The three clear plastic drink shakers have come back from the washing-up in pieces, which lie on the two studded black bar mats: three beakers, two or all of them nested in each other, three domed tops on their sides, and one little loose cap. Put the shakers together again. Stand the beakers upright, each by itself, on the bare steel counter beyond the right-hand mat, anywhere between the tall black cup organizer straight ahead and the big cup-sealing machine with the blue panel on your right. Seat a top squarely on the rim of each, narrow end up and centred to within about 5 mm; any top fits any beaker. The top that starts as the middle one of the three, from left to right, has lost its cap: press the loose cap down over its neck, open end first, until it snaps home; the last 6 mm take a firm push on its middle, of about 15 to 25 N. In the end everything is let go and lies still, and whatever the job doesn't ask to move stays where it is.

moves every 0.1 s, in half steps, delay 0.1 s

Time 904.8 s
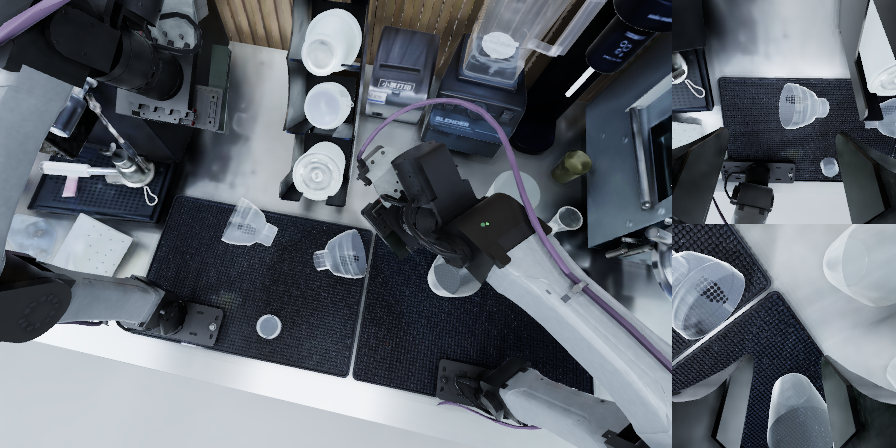C572 R525648299471585544571488569056 L448612328510589544598499479087

R448472483521488513509
R440470482523488514508
R426472473525482516505
R418472474526478518505
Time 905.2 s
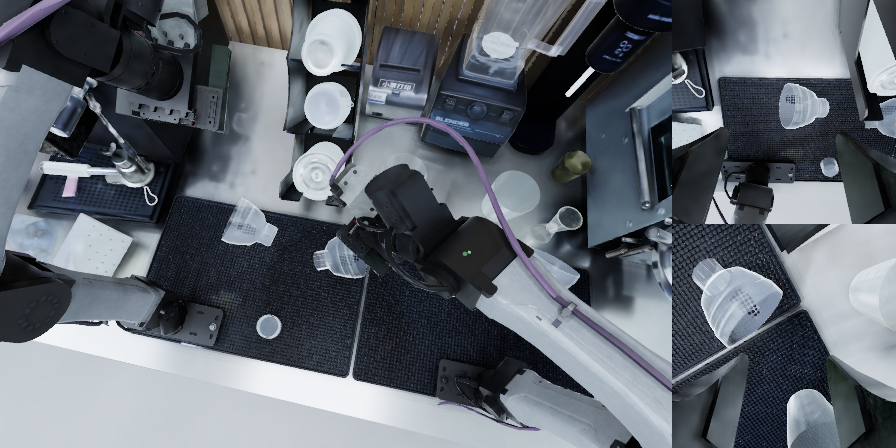C572 R514647294463581545563487576064 L448612328510589544598499479087

R418470482526480520505
R415470489526482522500
R411480494526482518500
R409494500523484514500
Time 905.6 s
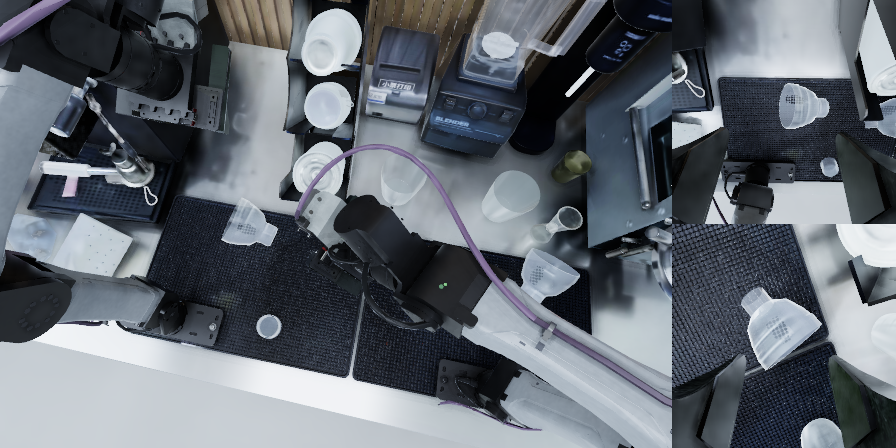C572 R501646288451574545553484583068 L448612328510589544598499479087

R414506508520486509500
R418522517517488505500
R420522527517490505500
R421518533517492505500
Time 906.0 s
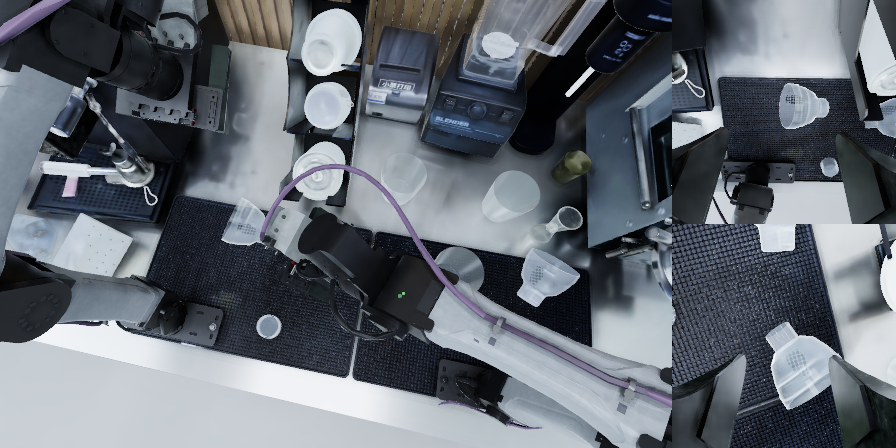C572 R489651287446572543546482587068 L448612328510589544598499479087

R424520538515494503500
R428512540515496505500
R436506540513498506500
R445504534513498506500
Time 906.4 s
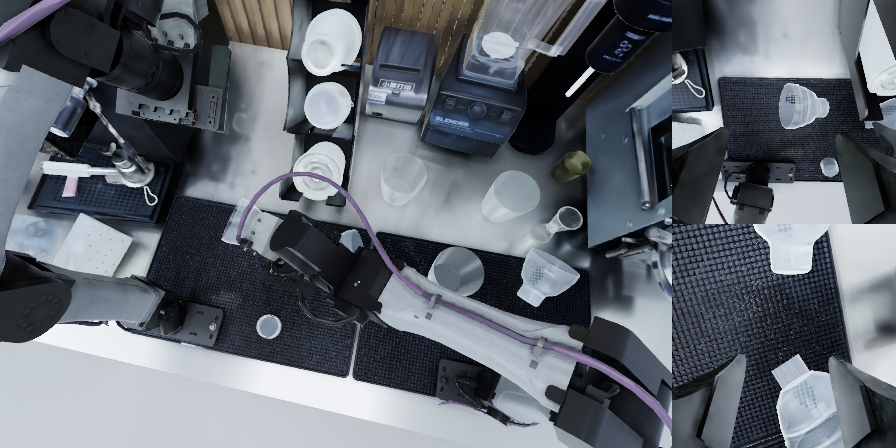C572 R481661290447574542542480588068 L448612328510589544598499479087

R458488526513498506500
R462484525513498506500
R464484525513498506500
R464488525511500506500
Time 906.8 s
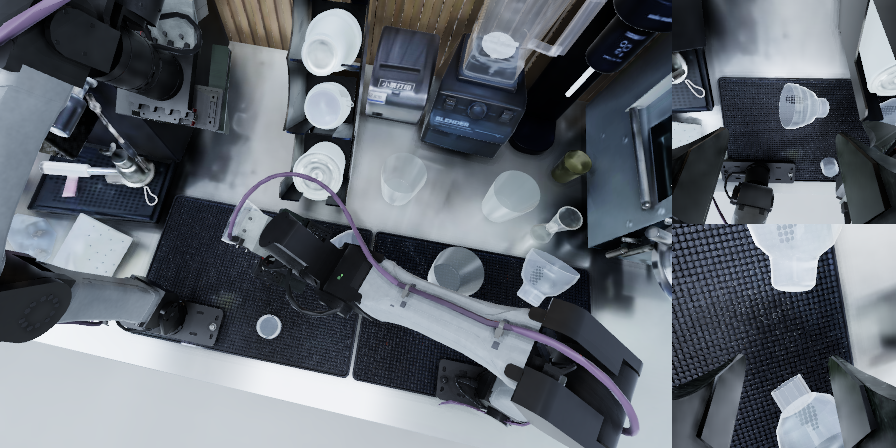C572 R477665293448574542542480589068 L448612328510589544598499479087

R467492522511500504500
R471490521511500504500
R469486522511500506500
R469484522511500506500
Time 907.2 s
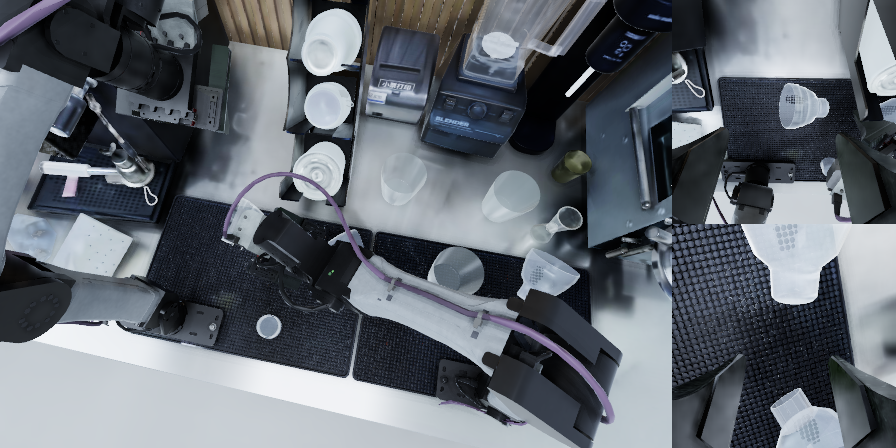C572 R475668294448575541542480589068 L448612328510589544598499479087

R469486522511500506500
R473482519511500506500
R479478518511500506500
R481476516511500506500
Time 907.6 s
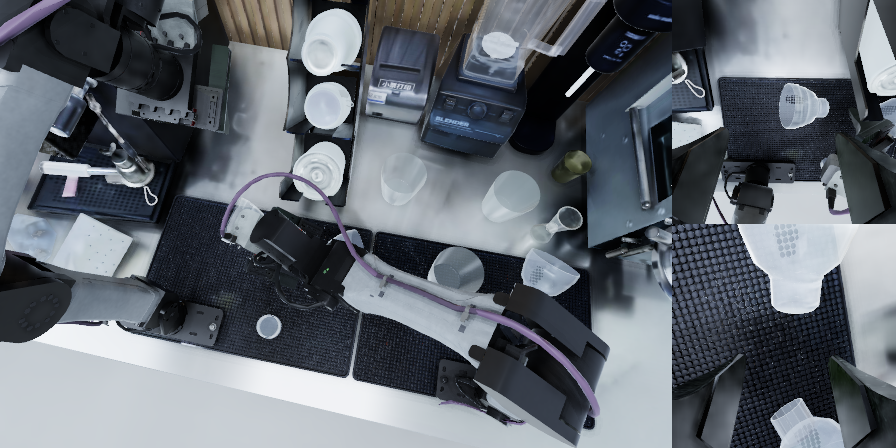C572 R473670295448575542542480589068 L448612328510589544598499479087

R481474516511500506500
R482476515511500504500
R482476515511500504500
R484480513509500504500
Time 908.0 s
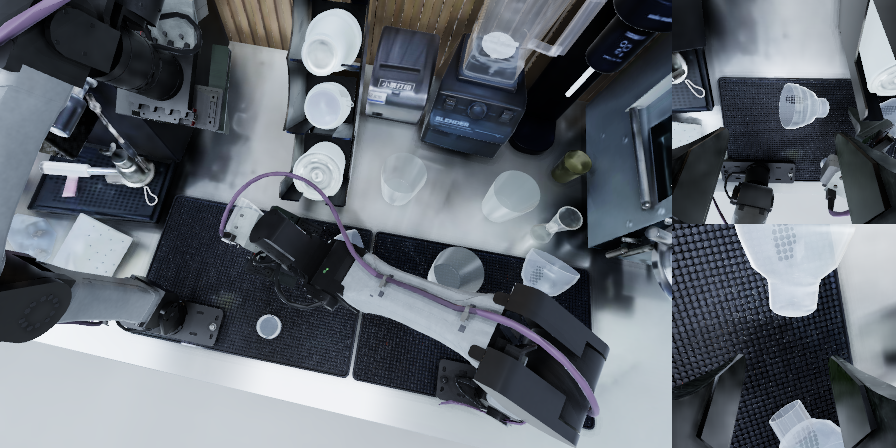C572 R473669296448574543542479588068 L448612328510589544598499479087

R489488506507498503500
R494496501
hold
hold
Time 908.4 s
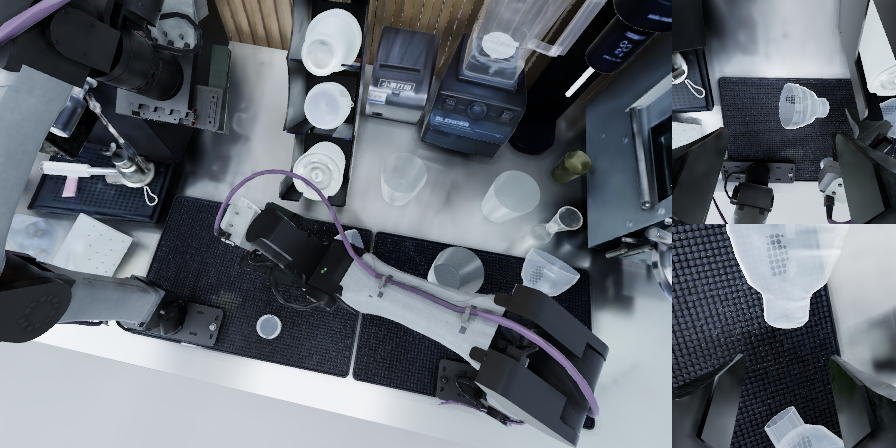C572 R471667297446571545542476588068 L448612328510589544598499479087

hold
hold
R491504506
R482508511500500502500
R473522521
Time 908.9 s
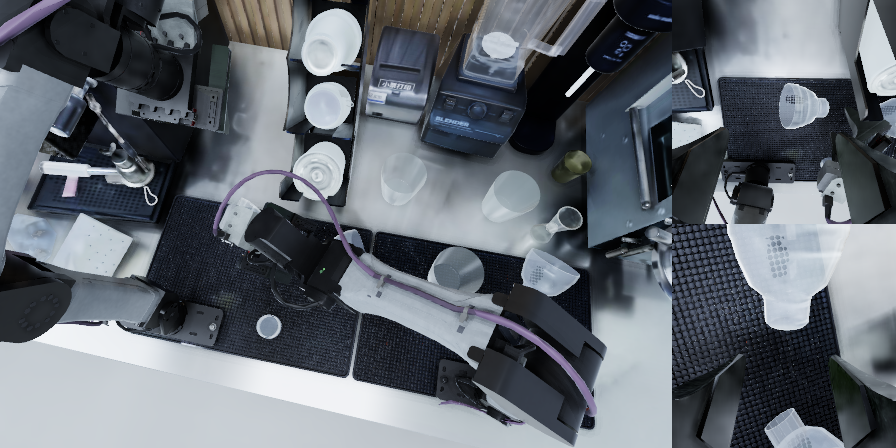C572 R470667298446571545542476588068 L448612328510589544598499479087

R472532523498500500500
R477528520
R481524520
R483516517
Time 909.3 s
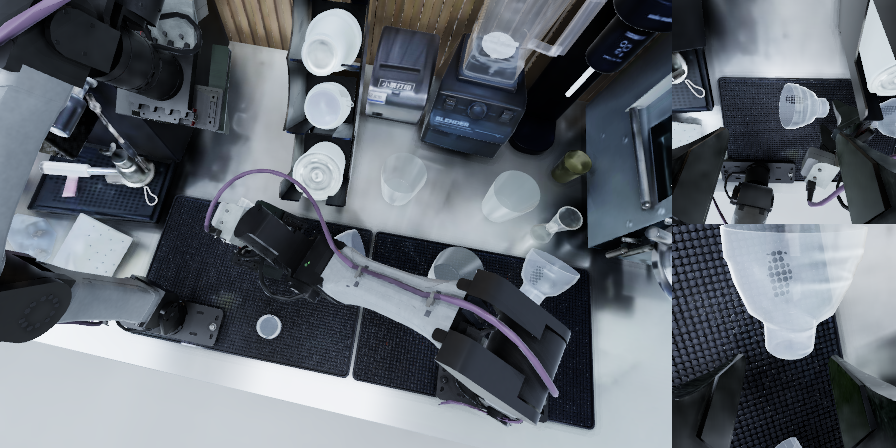C572 R466672300447572545541476588068 L448612328510589544598499479087

R484512515
R488512514
R492512514
R492514514
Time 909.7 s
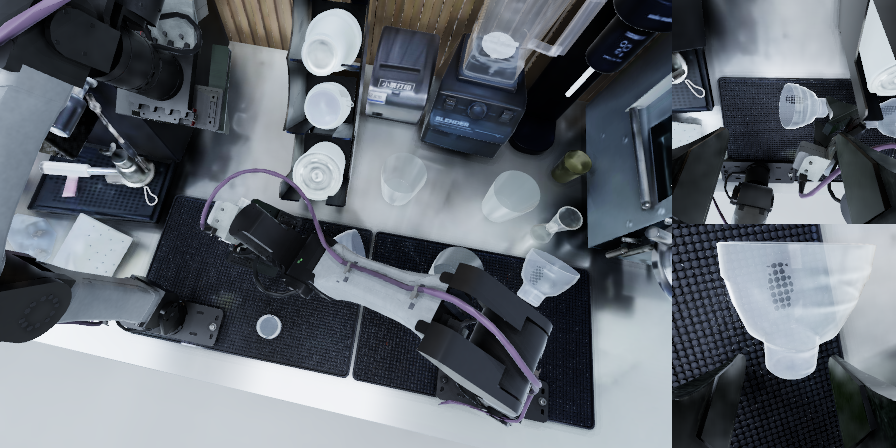C572 R463674302446571545541476588068 L448612328510589544598499479087

R494512509
R494514509
R496514509
R496512509
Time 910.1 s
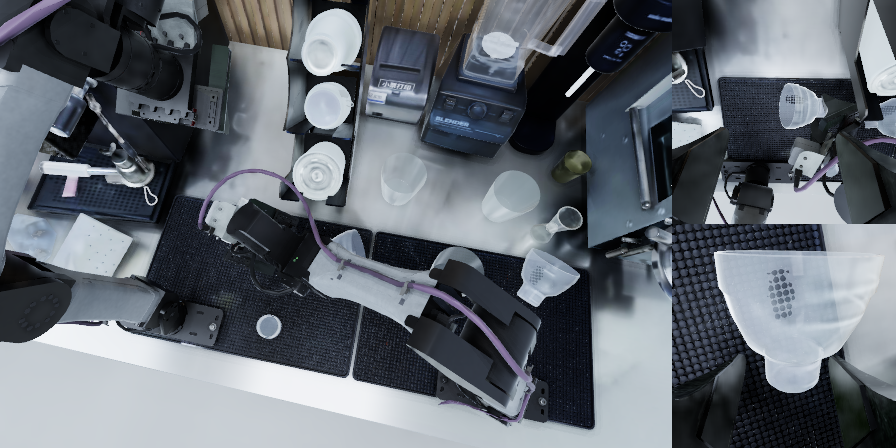C572 R461676303446571545541475588068 L448612328510589544598499479087

R499510508
R499504506
R501502506
R501502506
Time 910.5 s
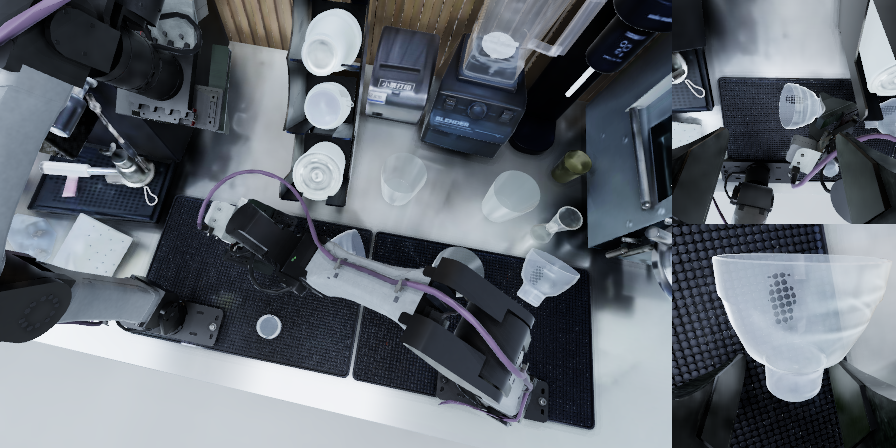C572 R460677303446571545541475588068 L448612328510589544598499479087

R503504506
R503504506
R503504504
R503502504
hold
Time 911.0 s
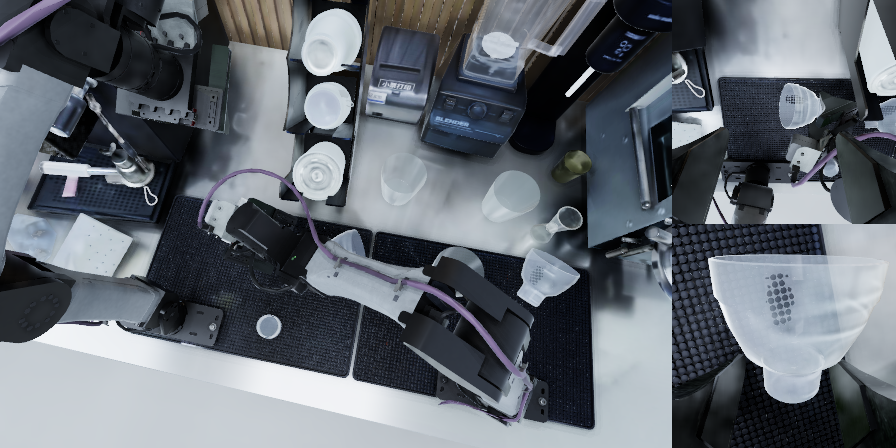C572 R461677304446571545541475588068 L448612328510589544598499479087

hold
hold
hold
hold
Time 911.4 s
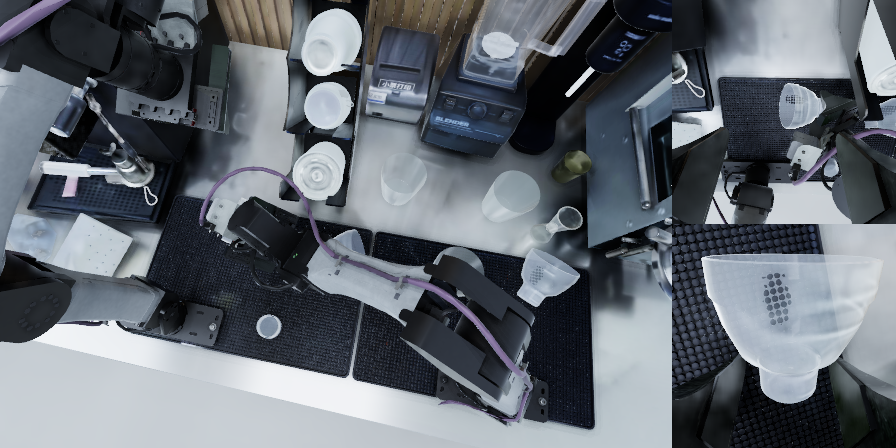C572 R461677304446571545541476588068 L448612328510589544598499479087

hold
R500500500500500498460
R500500500500500498460
R502502498500500498460
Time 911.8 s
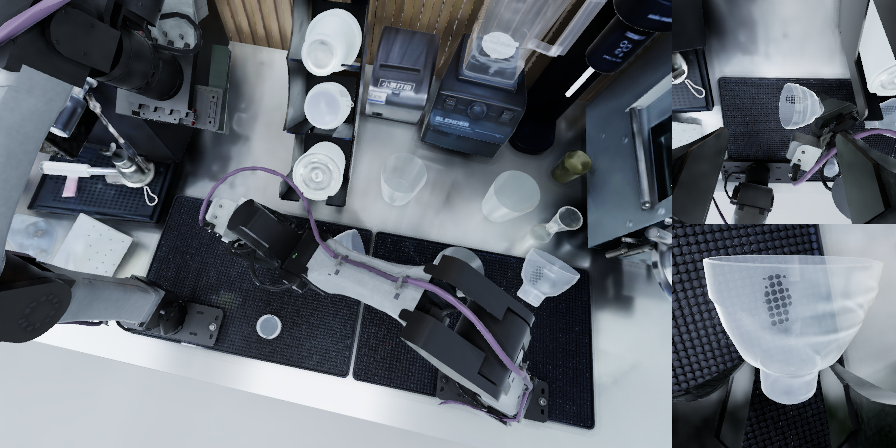C572 R460677305446571545541476588048 L448612328510589544598499479087

R503506493497500496460
R503504493497500496460
R503502495500500498460
R505484493497500496490
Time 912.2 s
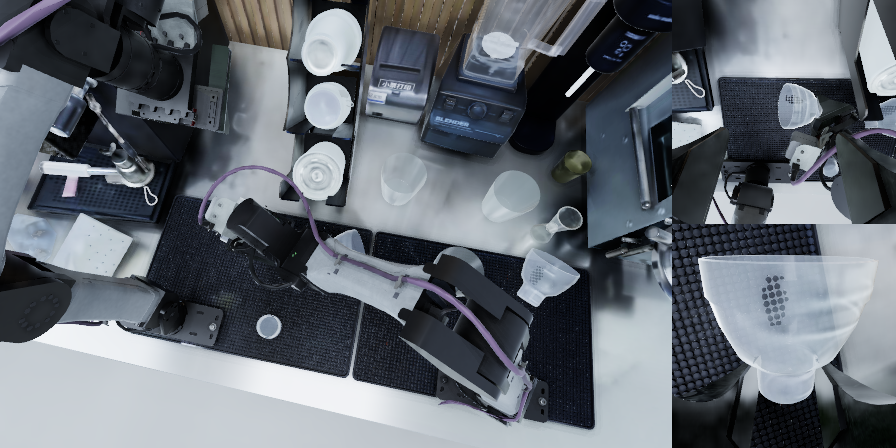C572 R460677305446571545541476588043 L448612328510589544598499479087

R507464493
R505440495
R501418496500500500490
R500420498
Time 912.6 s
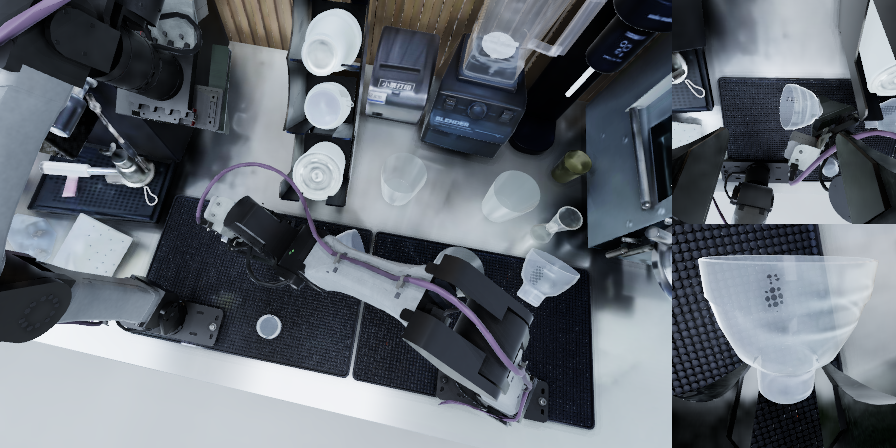C572 R461676304448574543541476588043 L448612328510589544598499479087

R498430498505500507490
R500440498505500507490
R498446500506500509490
R498446500506500509490
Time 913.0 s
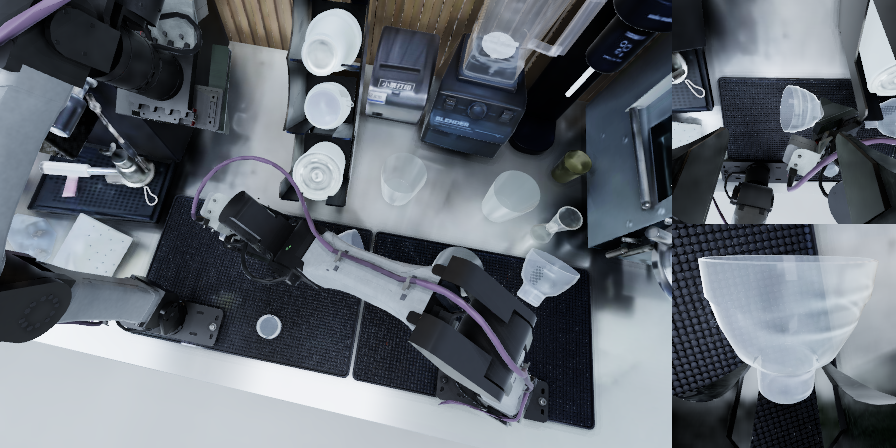C572 R461673304450575543540477589043 L448612328510589544598499479087

R496446501506500509490
R494450501506500509490
R496466503503500508490
R498488502
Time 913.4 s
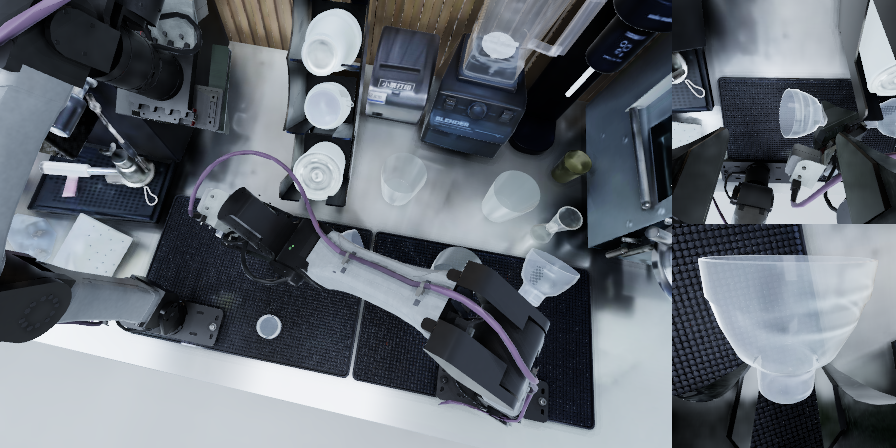C572 R461667304447572544541476588043 L448612328510589544598499479087

hold
R500506498
R500506498
R500506500
R500506500
R500506500
R500506500
R500506500
R500506500
R500506500
R518504485497498486490
R537502469493494475490
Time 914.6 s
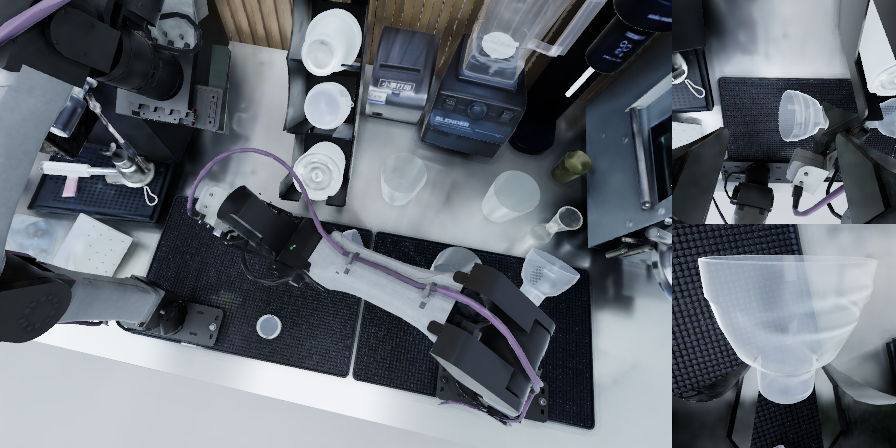C572 R461666304446572544541476588043 L448612328510589544598499479087

R552476442496486466490
R559440420499478462490
R560416416506474464490
R564412425510476466490
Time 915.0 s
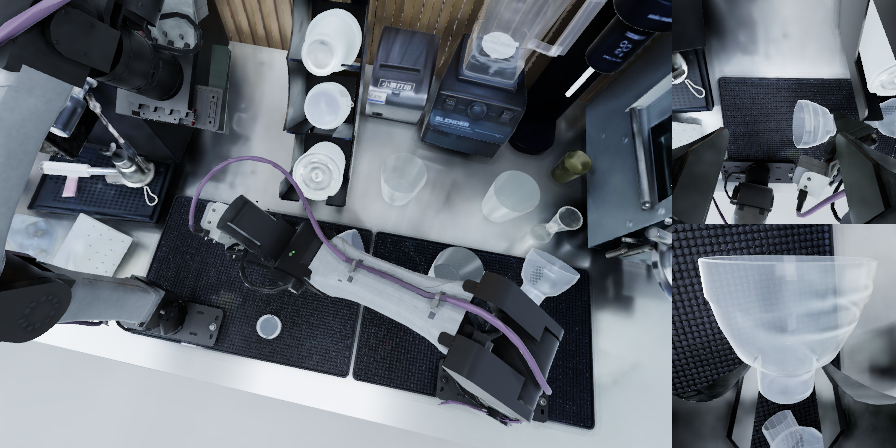C572 R467665296454581537531475592043 L448612328510589544598499479087

R573430442510480466490
R589452453509482460490
R598460458511482457490
R599462462511482457490
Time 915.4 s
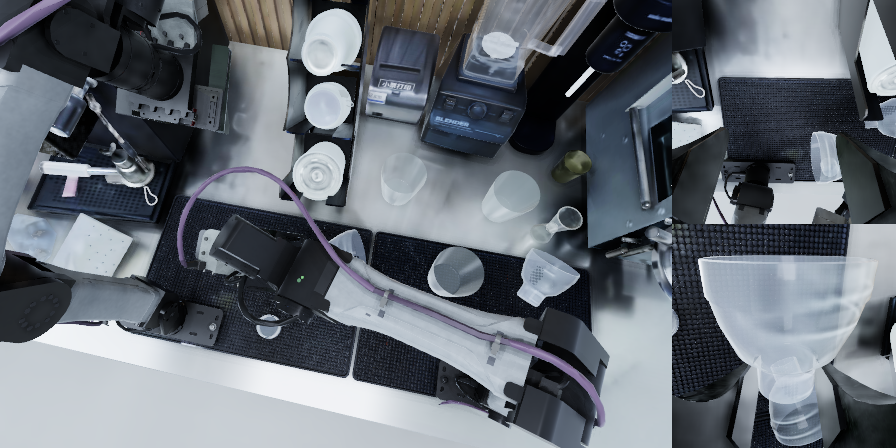C572 R474654286460585534517470594043 L448612328510589544598499479087

R604462467513484457490
R613468473512484453490
R616476479512484453490
R621480484511484449490
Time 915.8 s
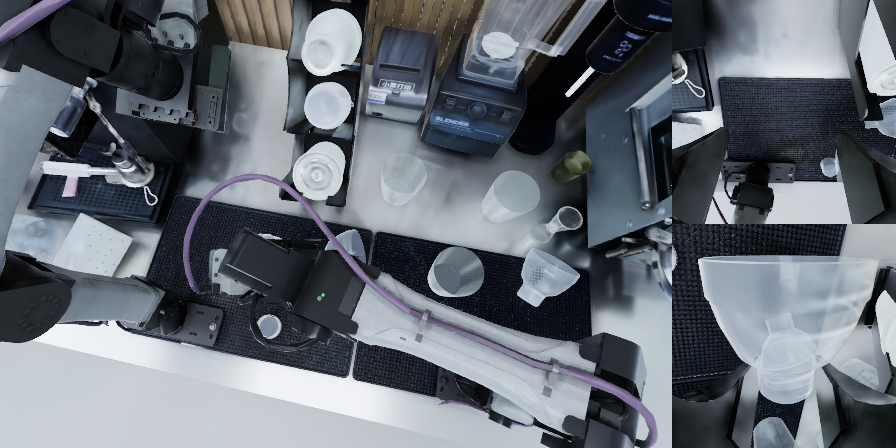C572 R485647282468588535505464593043 L448612328510589544598499479087

R626480489511486449490
R623480494511486449490
R626478501511488447490
R630478509511488447490
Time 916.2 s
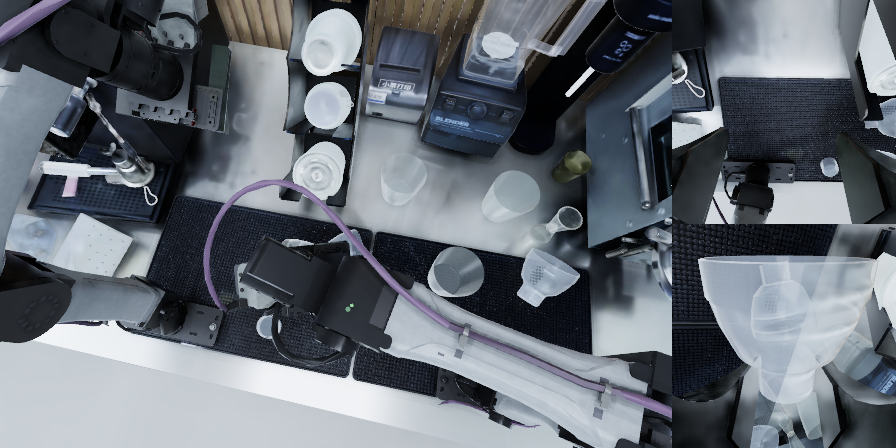C572 R497642280479590537492460591043 L448612328510589544598499479087

R628478511511490447490
R634478520510492445490
R633476527508494444490
R629478527508494446490
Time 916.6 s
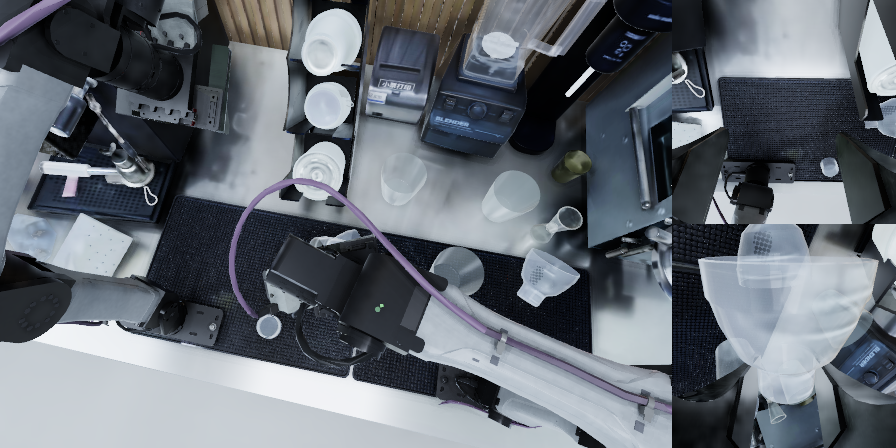C572 R510638282491591541481458589043 L448612328510589544598499479087

R629478529506496444490
R627476530506496442490
R621476529504496444490
R621476531502498443490
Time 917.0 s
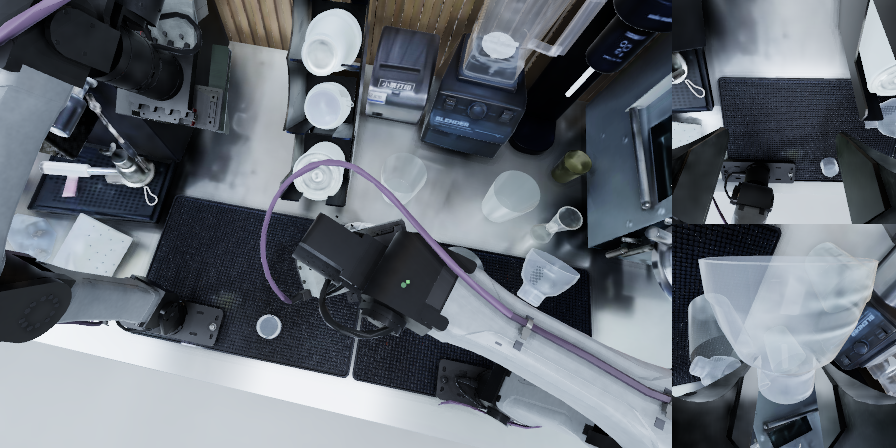C572 R523635288506590544474459587043 L448612328510589544598499479087

R622476533499498441490
R616476532498500443490
R614480534494500442490
R612482536491500441490
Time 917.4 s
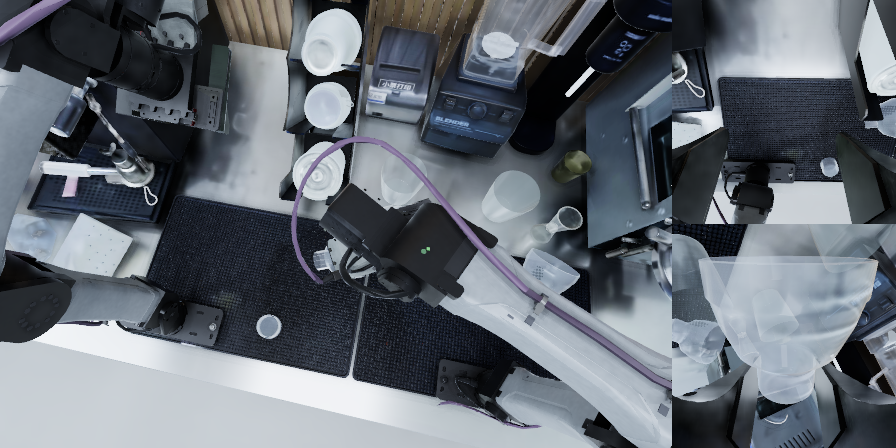C572 R536633294522587545469462587043 L448612328510589544598499479087

R602484536489500441490
R599492539483500440490
R595496544481500440490
R591492544482500444490
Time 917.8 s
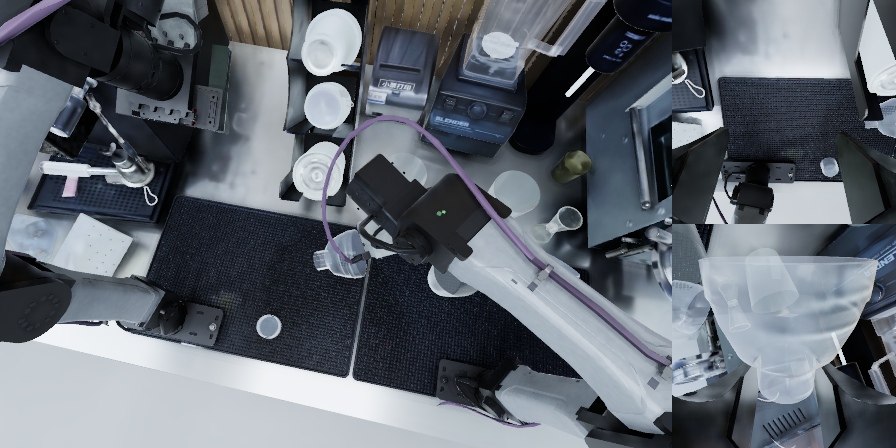C572 R550633302540582541466472590043 L448612328510589544598499479087

R587494543480502449490
R581496542480502455490
R574500537480504459490
R562500529481502463490
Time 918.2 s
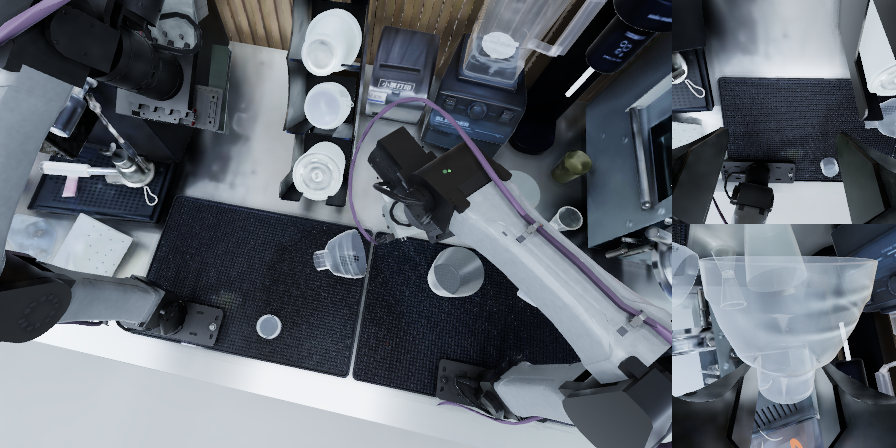C572 R560634309552579534467482593043 L448612328510589544598499479087

R549498526484500468490
R542496521484498470490
R540496517487498472490
R539496515487498474490
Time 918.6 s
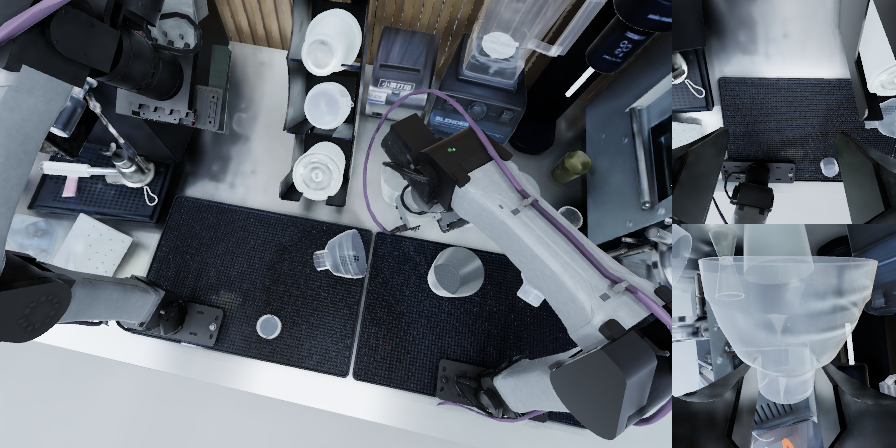C572 R566636312558576529467489594043 L448612328510589544598499479087

R535496512487498476490
R535496512487498476490
R532498510487500476490
R532498510487500476490
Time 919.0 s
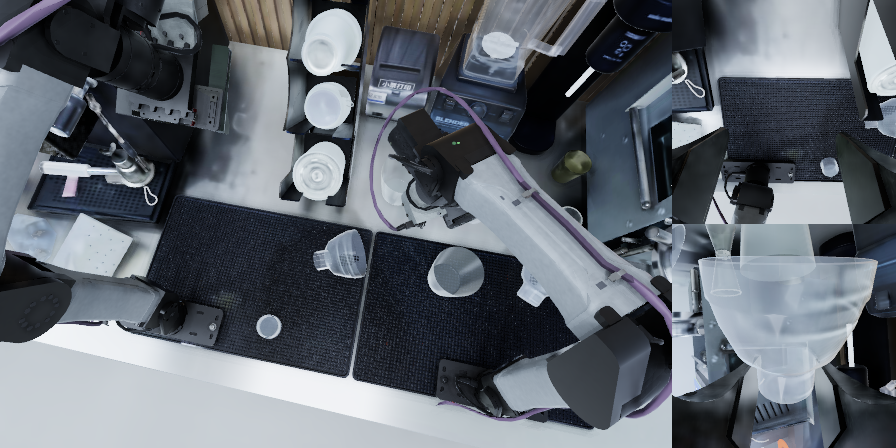C572 R568637314560575527467492594043 L448612328510589544598499479087

R530496509487500476490
R525492506490498477490
R523490502490498479490
R520490500491498481490
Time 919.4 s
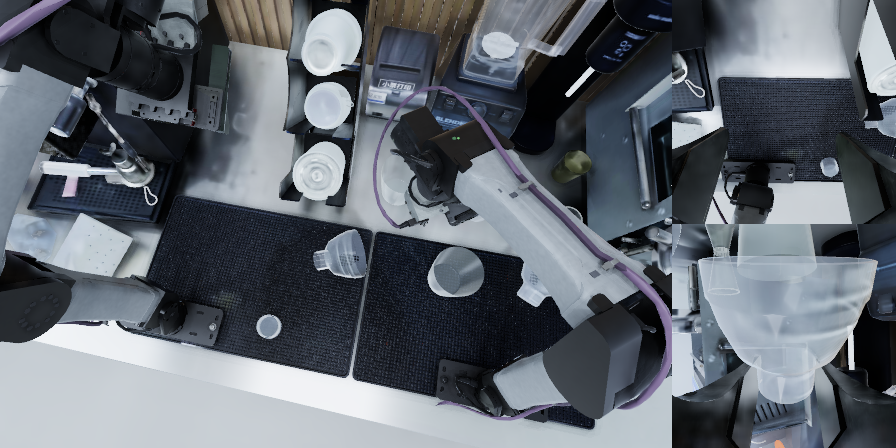C572 R570638316562574526467494594043 L448612328510589544598499479087

R520490498491498481490
R520490498491500481490
R520492496491500483490
R515492493491500485490
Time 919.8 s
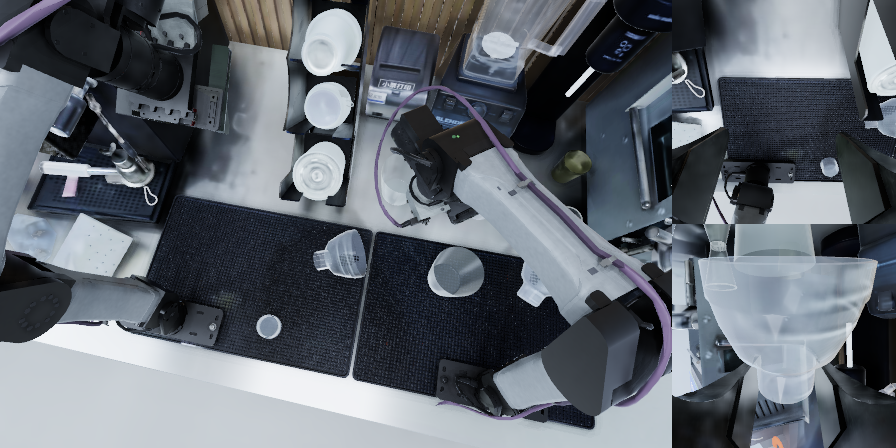C572 R571637317564573526467495594043 L448612328510589544598499479087

R510494490492500489490
R507496493495500495490
R503500495
hold
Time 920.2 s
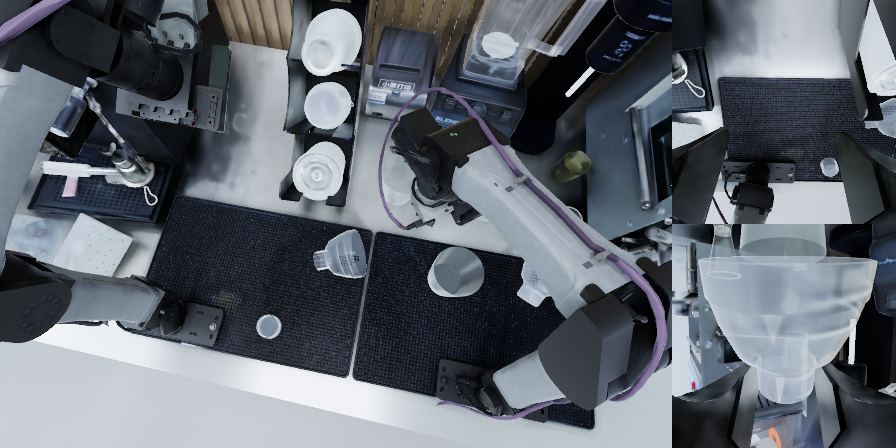C572 R572637316568570524467500594043 L448612328510589544598499479087

hold
hold
R508494513505496493490
R519486527510494488490
R542486527511496482490
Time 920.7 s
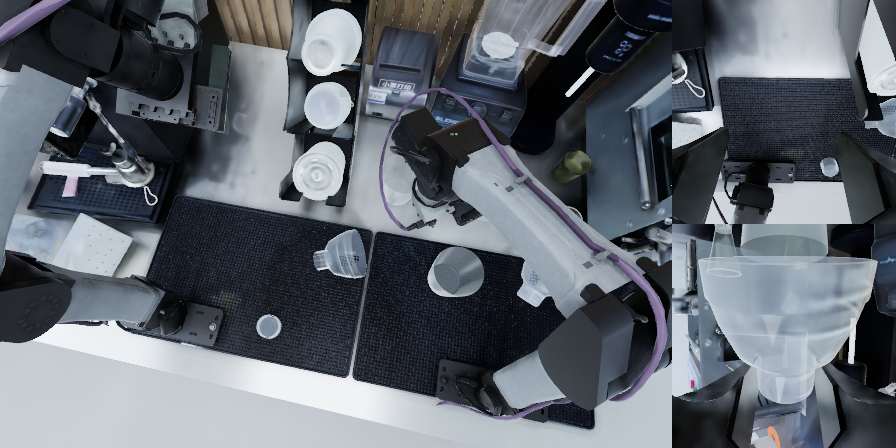C572 R573636316569569524466501594043 L448612328510589544598499479087

R559494522512500477490
R560498518514500475490
R550492519518498474490
R537482524524496475490
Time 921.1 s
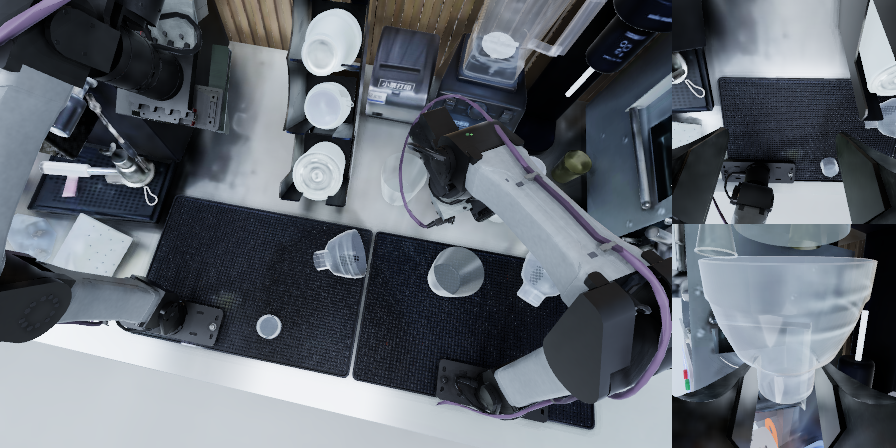C572 R582637318577560523467505594043 L448612328510589544598499479087

R529476527530496474490
R526484520526498477490
R523492512525498479490
R516492507520498486490
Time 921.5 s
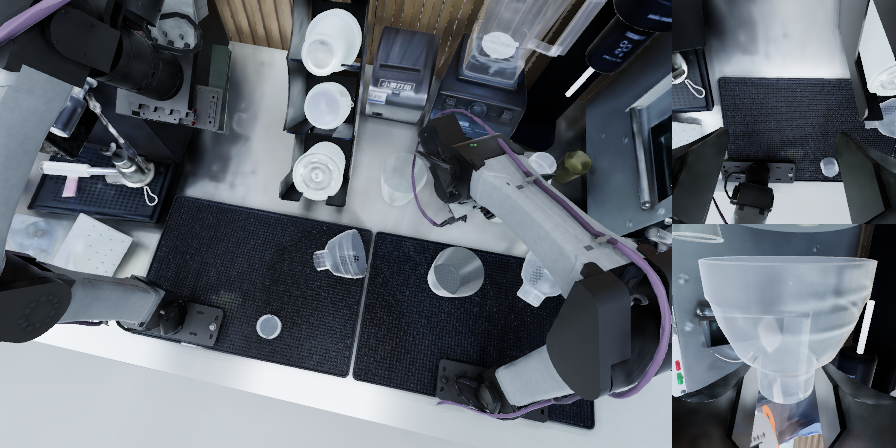C572 R587637321583548527466505594043 L448612328510589544598499479087

R511496504517500493490
R507494505518500497490
R506500501516500499490
R506504497512500500490
